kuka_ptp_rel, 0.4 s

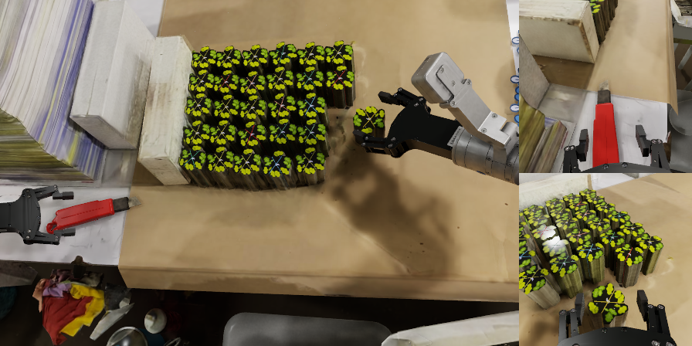R joints 89 77 -118 -99 73 -9 30, 461 -195 74, 48 79 -39, 85 -53 0, 64. L joints 58 80 -37 -96 -49 -8 -66, 316 319 49, 23 -79 -57, -96 -28 0, 59. Camera 152 -195 708, 32 25 -91, 7 -97 -24

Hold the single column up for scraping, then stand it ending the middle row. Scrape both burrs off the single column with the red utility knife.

R: PTP_REL {A1 5.34, A2 3.35, A3 2.74, A4 -21.50, A5 14.40, A6 25.09, A7 -39.52}
R: GRIP(64.3)
L: GRIP(58.3)
